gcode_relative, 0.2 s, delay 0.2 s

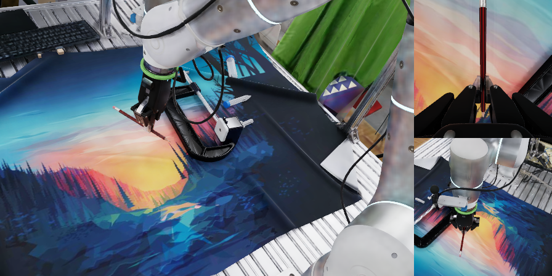R 579 25 67, 0 0 -100, 43 -90 0, 6. Camera -19 437 815, 48 -51 -71, -53 -82 22

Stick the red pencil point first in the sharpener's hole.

G91 G1 X-16.0 Y-17.2 Z-0.4 A-0.2 B-0.1 C16.6 S0.0
